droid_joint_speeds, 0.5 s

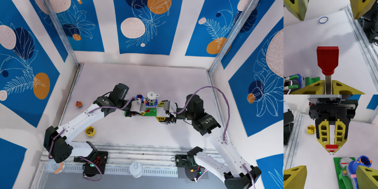R joints 30 51 54 -30 -45 -34, 177 -76 306, 19 93 -32, 97 -12 22, 55. L joints -39 74 66 -33 42 46, 200 3 263, 0 -87 -50, -96 13 -23, 5. Camera -165 18 991, 55 0 -84, 4 -100 3

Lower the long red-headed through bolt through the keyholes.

[0.22, 0.10, -0.02, 0.20, 0.22, 0.12, 0.42, 0.00, 0.00, 0.00, 0.00, 0.01, 0.00, 1.00]
